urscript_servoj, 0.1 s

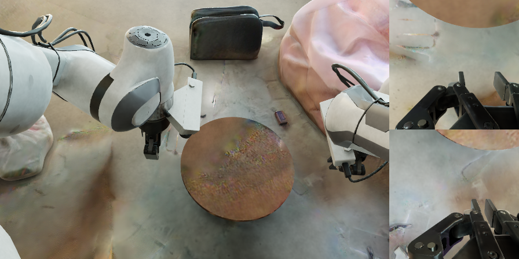R joints -3 -21 -11 -156 -2 134 70, 369 -336 172, 0 6 -100, 99 12 0, 14. L joints -45 -12 23 -152 5 138 -121, 364 96 142, -6 0 -100, -100 -4 6, 45. Camera -14 -1 859, 53 1 -85, 11 -99 6
servoj([-0.0549, -0.3624, -0.1903, -2.7304, -0.0338, 2.3446, 1.2289]) # right
rq_move(213) # right
servoj([-0.7936, -0.2038, 0.3942, -2.6486, 0.0937, 2.4127, -2.1088]) # left
rq_move(125) # left

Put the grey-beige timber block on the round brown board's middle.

servoj([-0.1327, -0.4601, -0.2322, -2.6873, -0.1174, 2.2139, 1.1588]) # right
rq_move(214) # right
servoj([-0.7687, 0.0369, 0.4911, -2.4336, 0.0240, 2.3602, -1.7176]) # left
rq_move(9) # left
